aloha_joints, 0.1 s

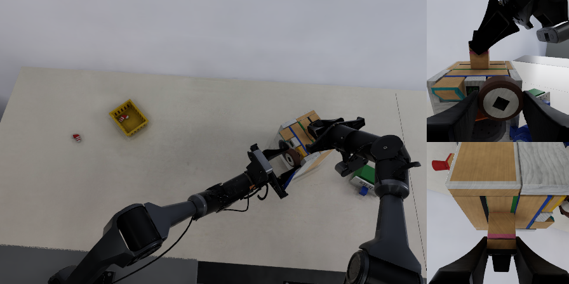R joints -15 98 -77 44 52 109, 436 -299 234, 61 36 -71, -52 85 -1, 31. L joints -53 134 -84 6 -46 -1, 363 -235 177, 52 -85 0, -85 -52 -3, 51. Camera 71 -36 966, 39 2 -92, 6 -100 0
[-0.918, 2.337, -1.468, 0.096, -0.804, -0.023, 0.51, -0.264, 1.705, -1.338, 0.771, 0.905, 1.906, 0.31]

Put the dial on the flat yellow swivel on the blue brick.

[-0.918, 2.343, -1.483, 0.085, -0.793, -0.021, 0.10, -0.263, 1.702, -1.334, 0.771, 0.903, 1.905, 0.00]
